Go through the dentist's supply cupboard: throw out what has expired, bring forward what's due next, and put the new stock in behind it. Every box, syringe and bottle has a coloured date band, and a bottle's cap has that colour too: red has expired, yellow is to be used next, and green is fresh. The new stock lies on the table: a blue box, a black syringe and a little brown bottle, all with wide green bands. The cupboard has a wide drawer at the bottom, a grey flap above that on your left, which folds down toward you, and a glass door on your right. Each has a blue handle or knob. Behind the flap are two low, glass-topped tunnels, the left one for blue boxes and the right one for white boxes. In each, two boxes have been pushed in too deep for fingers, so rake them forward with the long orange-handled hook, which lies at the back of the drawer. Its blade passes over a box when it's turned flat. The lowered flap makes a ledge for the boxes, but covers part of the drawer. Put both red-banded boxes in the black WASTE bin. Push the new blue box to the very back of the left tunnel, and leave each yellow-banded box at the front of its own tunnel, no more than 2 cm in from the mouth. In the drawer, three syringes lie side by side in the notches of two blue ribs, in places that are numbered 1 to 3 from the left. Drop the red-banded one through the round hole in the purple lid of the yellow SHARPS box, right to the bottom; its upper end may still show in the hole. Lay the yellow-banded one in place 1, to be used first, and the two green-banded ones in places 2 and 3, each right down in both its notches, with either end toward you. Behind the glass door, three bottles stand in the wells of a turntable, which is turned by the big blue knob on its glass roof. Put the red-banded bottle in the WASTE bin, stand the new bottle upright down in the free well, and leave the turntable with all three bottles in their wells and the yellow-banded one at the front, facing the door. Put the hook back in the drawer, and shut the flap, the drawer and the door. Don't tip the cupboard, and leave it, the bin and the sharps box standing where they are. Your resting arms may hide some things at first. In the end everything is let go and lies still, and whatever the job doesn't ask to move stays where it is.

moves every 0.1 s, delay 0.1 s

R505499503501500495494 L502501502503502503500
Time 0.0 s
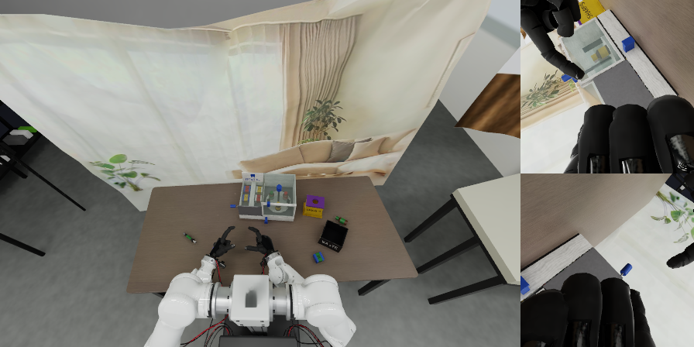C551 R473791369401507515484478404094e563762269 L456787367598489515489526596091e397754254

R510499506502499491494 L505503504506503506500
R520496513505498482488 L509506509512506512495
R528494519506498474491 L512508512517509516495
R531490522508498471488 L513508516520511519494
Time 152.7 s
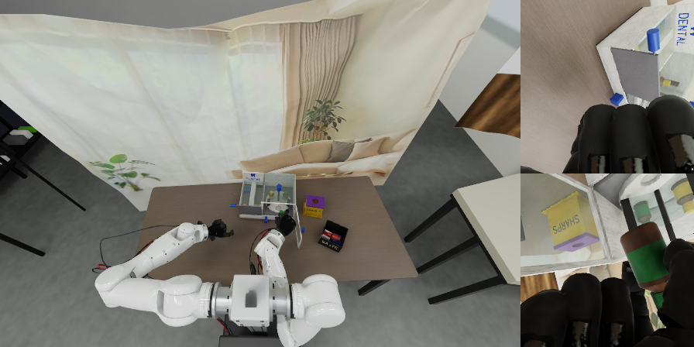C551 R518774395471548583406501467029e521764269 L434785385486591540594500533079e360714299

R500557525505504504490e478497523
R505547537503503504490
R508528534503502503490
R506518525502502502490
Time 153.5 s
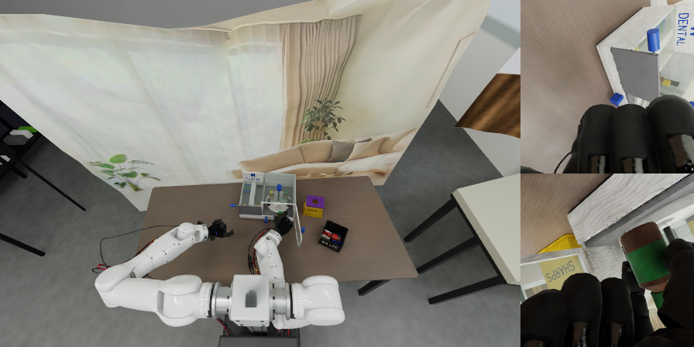C551 R518798409473538588404496472029e515764283 L434785385486591540594500533079e360714299

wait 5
R500501506
R500501512
R499500524500500499490
R498499534e506499536
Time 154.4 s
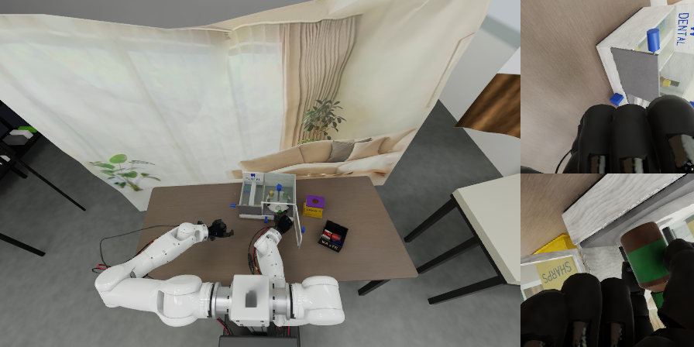C551 R518798413473539588404497472029e515764287 L434785385486591540594500533079e360714299

R497498537e506497539
R498497535500499498490
R499500524
R500502516
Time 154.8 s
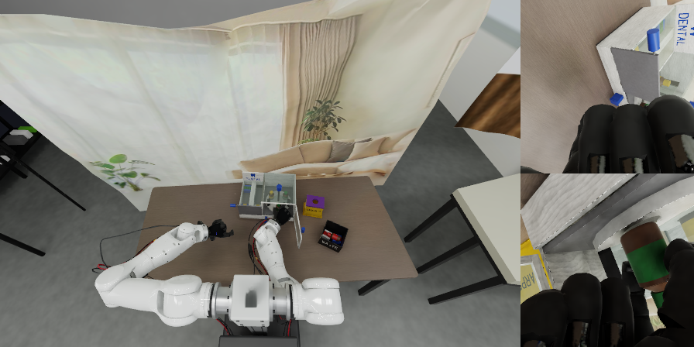C551 R517798426473539588404497472029e517763300 L434785385486591540594500533079e360714299

R499507507
R499509503
R499509500
R499506500e506501504
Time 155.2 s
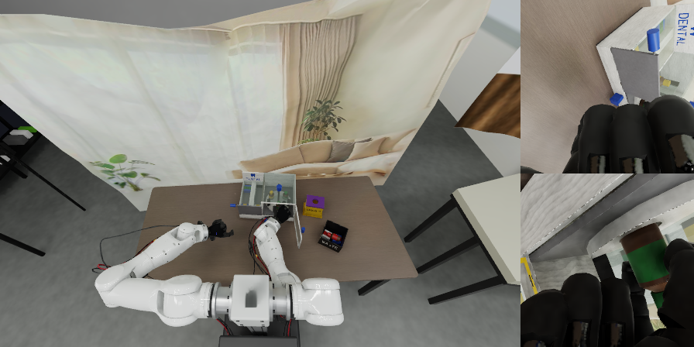C551 R518801428473539588404498472029e517761304 L434785385486591540594500533079e360714299

R499503500500500501518e506501503
R499500501500499499518
R500501500500500500515
hold
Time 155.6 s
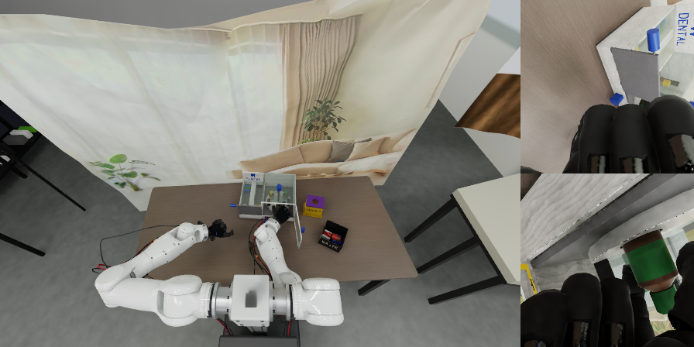C551 R517802428473539588404497472041e518761305 L434785385486591540594500533079e360714299

hold
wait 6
R500500493
R500500485
R502501468
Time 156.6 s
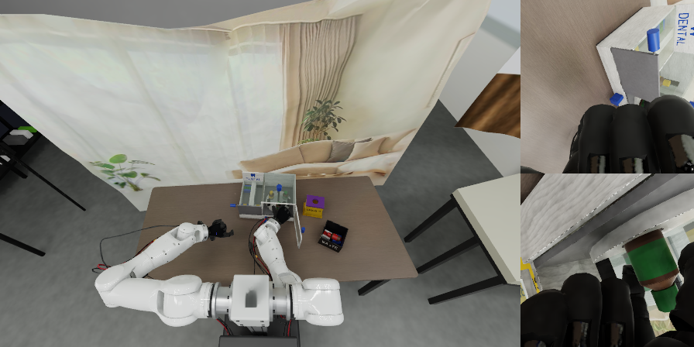C551 R517802427473539588404497472042e518762303 L434785385486591540594500533079e360714299

R504501456
R501491453
R496479457
R492464467497495496500
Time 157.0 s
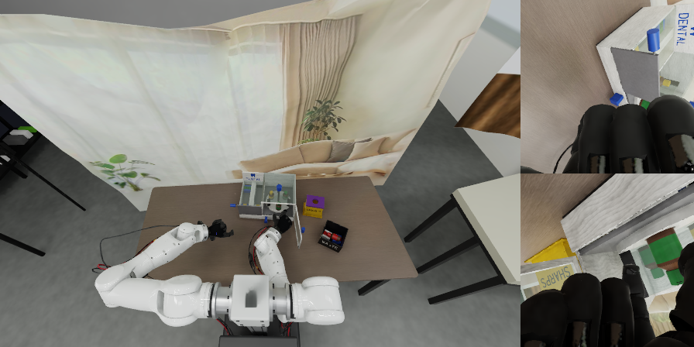C551 R517799412473539588404497472042e521766288 L434785385486591540594500533079e360714299

R490458473493491492500
R494457479490486487500
R496463482487482483500e540503492
R501467479483481480500
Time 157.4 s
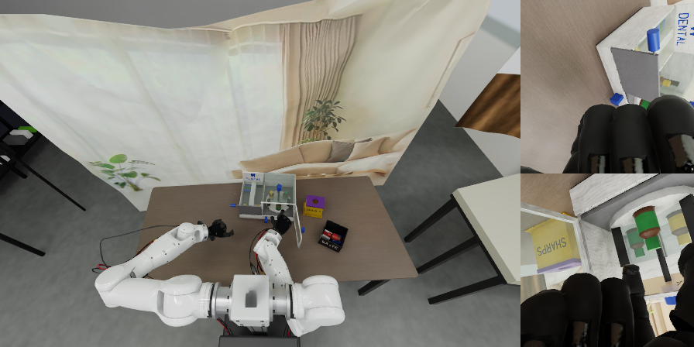C551 R514785402468553578409505459042e532768279 L434785385486591540594500533079e360714299

R502464477480478478500e534500498
R503459476479476475500e525500501
R507459474478478474500
R511461475479480475500
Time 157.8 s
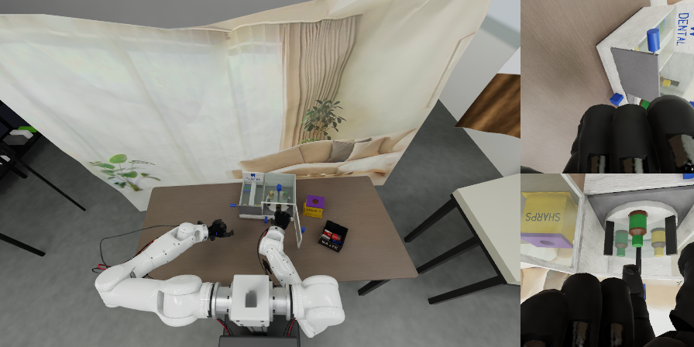C551 R512775395466578552427512433042e542768280 L434785385486591540594500533079e360714299

R507460482484481479500
R513470485486481481500
R521478486485481481500
R535487488485482480500
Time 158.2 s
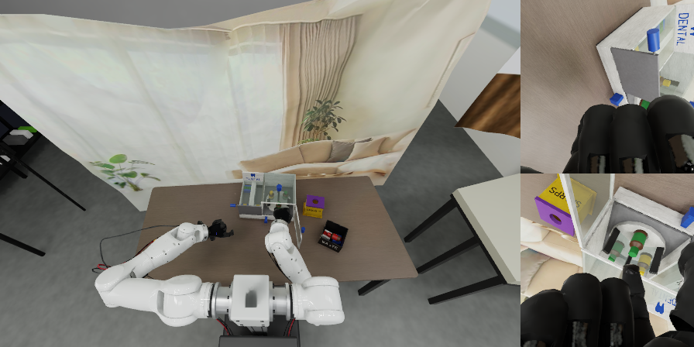C551 R516764386482597518454508412042e550767289 L434785385486591540594500533079e360714299

R542491489486482481500e522493514
R547494488485483480495e522492510
R547495487484483480495
R541500490488486484500
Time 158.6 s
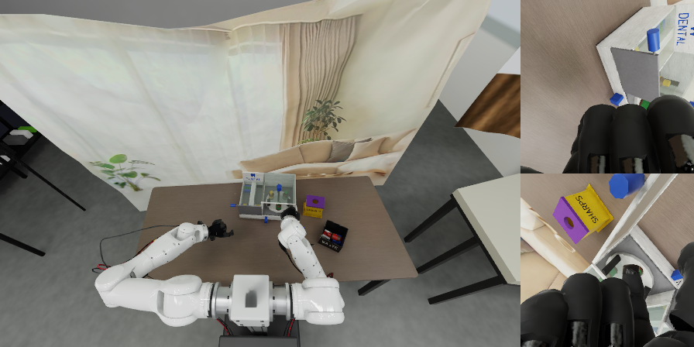C551 R531763380508599491481493402040e560764295 L434785385486591540594500533079e360714299

R534505492491490487500
R522515492495495492500
R514522494498499497500e524492482
R508520494e521492485
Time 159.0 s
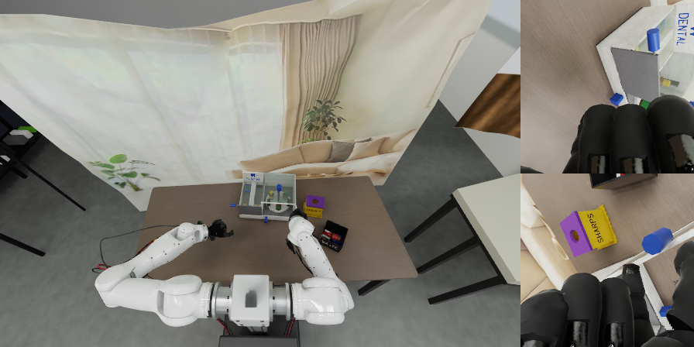C551 R542766377523596483492485401039e568761294 L434785385486591540594500533079e360714299

R507514496
R503507498500500499462
R501503498500500499462
R500501499500500500486
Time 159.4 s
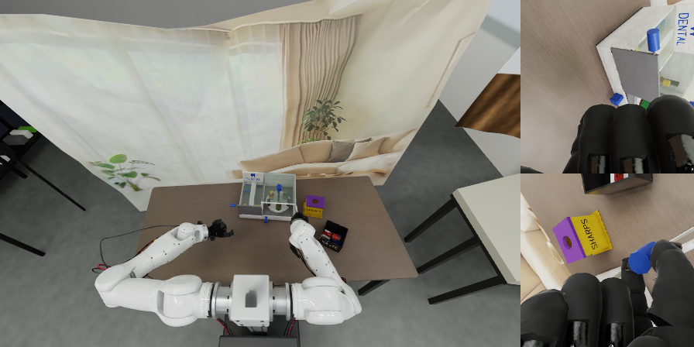C551 R544771375524595482492484402017e573759290 L434785385486591540594500533079e360714299

R500501499500500500486
R500500499500500500486
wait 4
R493500499501497500490
R485500499502495500490
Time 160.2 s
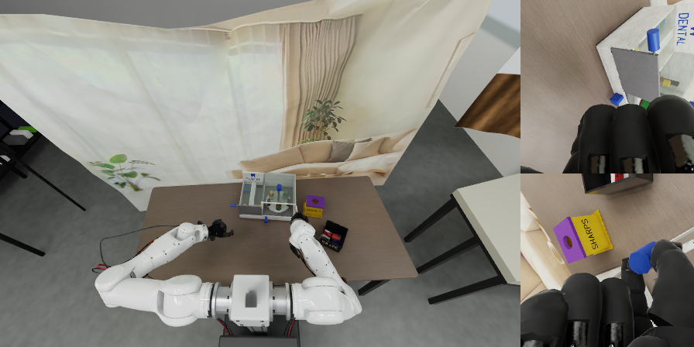C551 R543771375524595483493484402017e573759290 L434785385486591540594500533079e360714299

R470501501504491500490
R459501503505488500490
R451501509506485501490
R452500514507485501490
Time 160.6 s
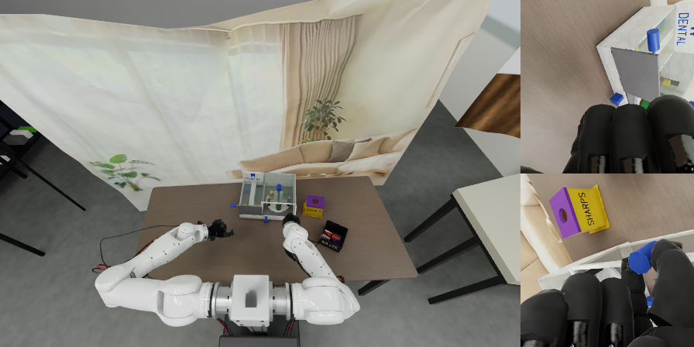C551 R531771376526596492506490401017e571760291 L434785385486591540594500533079e360714299

R456500521507486501490
R460500525507486501490
R465500531507487501490
R468501535507487501490
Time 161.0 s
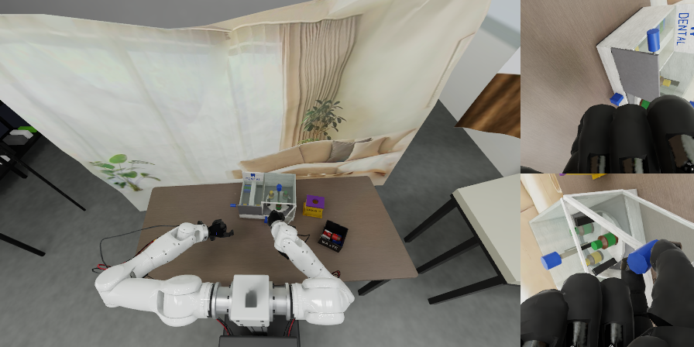C551 R513770385524597507527501404016e568760298 L434785385486591540594500533079e360714299

R474500540506487501490
R479500542506487501490
R486500543506489502490
R490500542505489502490
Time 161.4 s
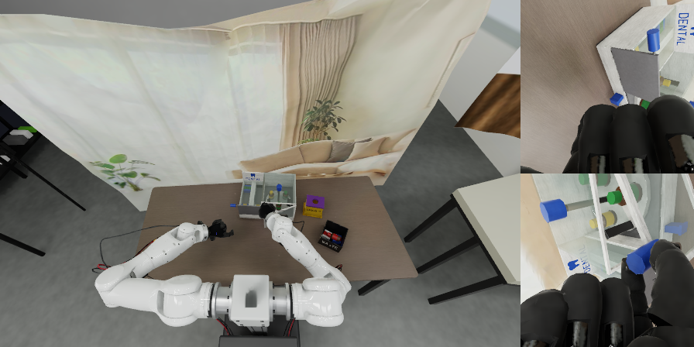C551 R502770400518596521545511411016e567758307 L434785385486591540594500533079e360714299

R496500534504491501490e507486521
R500500526503494501490
R501500518502496500490
R502500514502498500490
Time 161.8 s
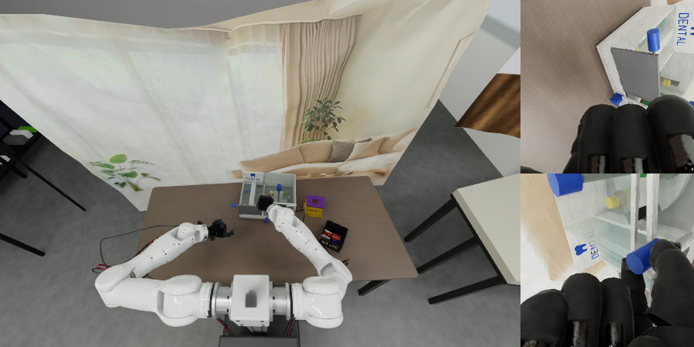C551 R499770412512595527555516418016e568754314 L434785385486591540594500533079e360714299

R502500509
R502500505
R502500503500500500523
R502500502500500500523
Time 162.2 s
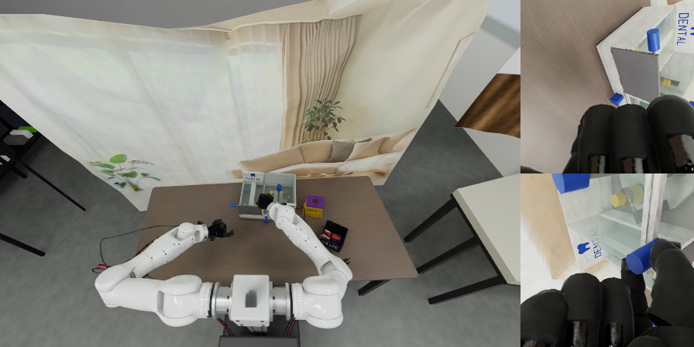C551 R499770415511595529556518419016e569752316 L434785385486591540594500533079e360714299

R502500501500500500516
hold
hold
hold
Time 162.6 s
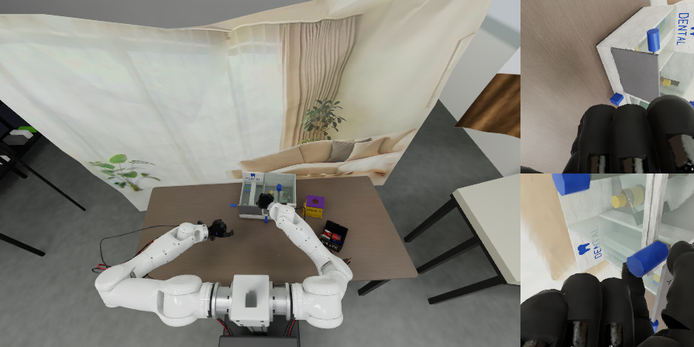C551 R500771415511595529556518419033e569752316 L434785385486591540594500533079e360714299

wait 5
R500494499
R499487497
R501480500500506502500
R503478503500512504500
R506484511500520509500
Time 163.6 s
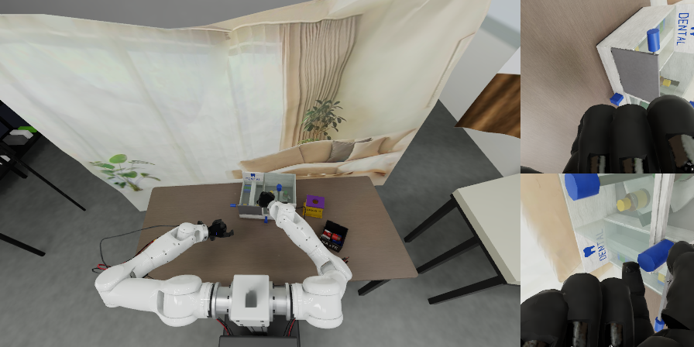C551 R501765415512595527551518416033e567753317 L434785385486591540594500533079e360714299

R510492517499525511500
R512499520498528512506
R512499521498528512506
R512500521497528512505
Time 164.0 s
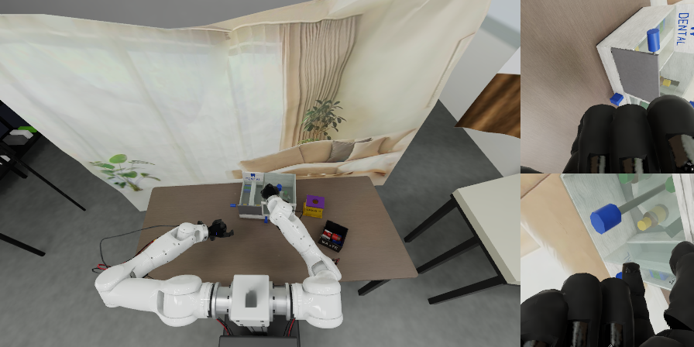C551 R506762422507597523515522404037e557756318 L434785385486591540594500533079e360714299

R513498522498529512500
R512498523498529512500
R512498523498528512500
R512498522498528512500
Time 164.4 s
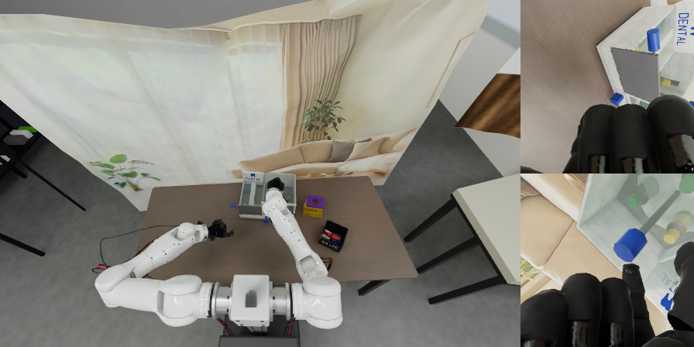C551 R513761431500598520470519406040e544755324 L434785385486591540594500533079e360714299

R511498522498527511500
R507504519498522509505
R505509516499516507505
R501517510499509504500
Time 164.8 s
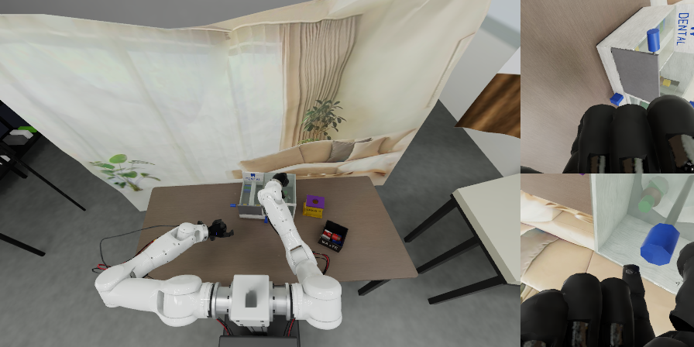C551 R518762439493598519438511422043e534750331 L434785385486591540594500533079e360714299

R498521506499503501500
R497518503
R497513501
R497507500500500501460
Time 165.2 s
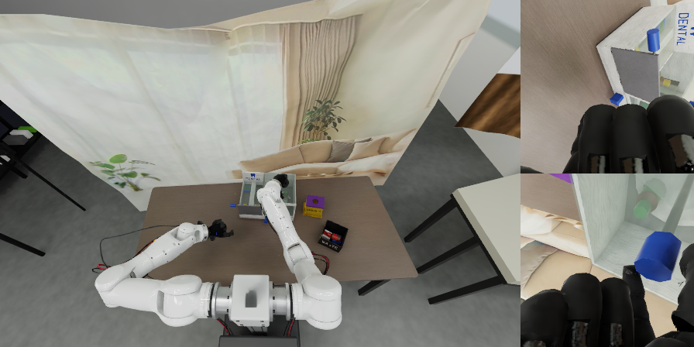C551 R519768442492598519434509426044e531748332 L434785385486591540594500533079e360714299

R497504499500500501460
R500502499500500500474
R500502499500500500474
R500502499500500500474
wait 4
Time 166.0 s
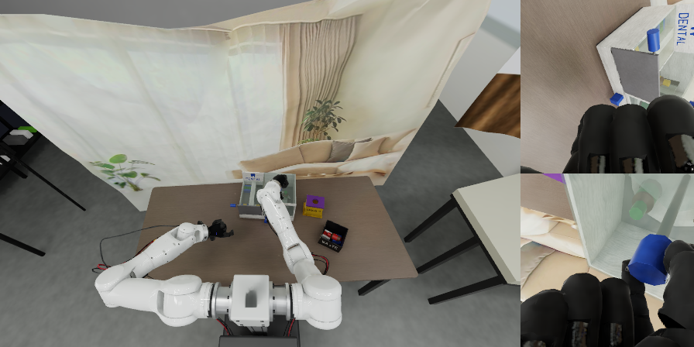C551 R518769442491598520434509426029e531748332 L434785385486591540594500533079e360714299

R500501500499496498490
R500501500498492497490
R500501500496484495490
R500501500495478493490
R500501500496475491490
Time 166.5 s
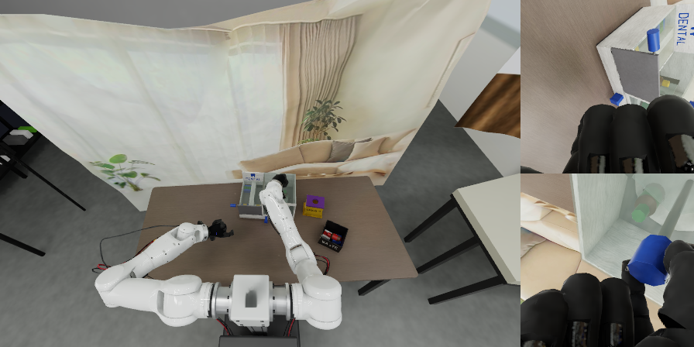C551 R518769442494599514448509415029e535749331 L434785385486591540594500533079e360714299

R500501500497473490490
R500501500498473490490
R500501500498473490490
R500500500499473489490
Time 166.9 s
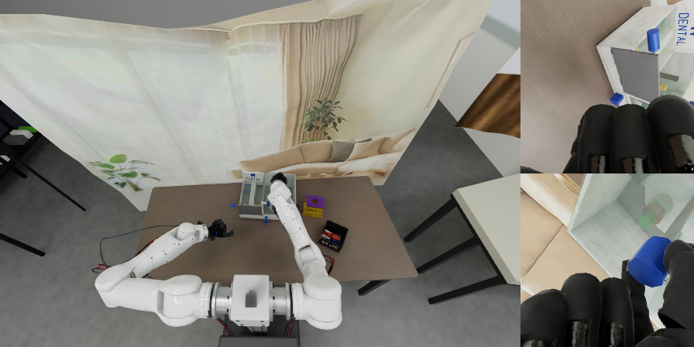C551 R518769442503600509485509402029e545749331 L434785385486591540594500533079e360714299

R500500500500474489490
R500500500502474489490
R499500500503474489490
R499500500503474489490
